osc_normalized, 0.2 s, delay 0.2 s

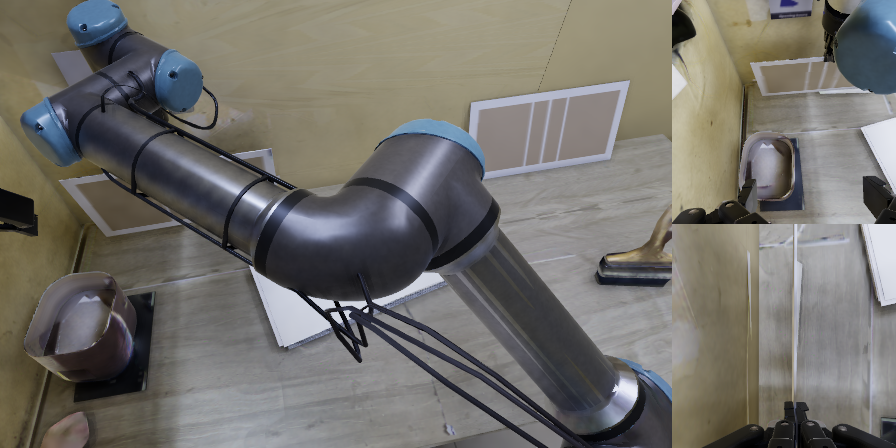R 712 219 223, 17 0 -99, -99 0 -17, 4. L 379 327 429, 48 -3 -87, -4 -100 1, 88. Camera 3 6 787, 65 -11 -75, -20 -98 -3

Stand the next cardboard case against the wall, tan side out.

[0.000, 0.000, 0.000, 0.000, 0.000, 0.000, 1.00, 0.000, 0.000, 0.000, 0.000, 0.000, 0.000, -1.00]
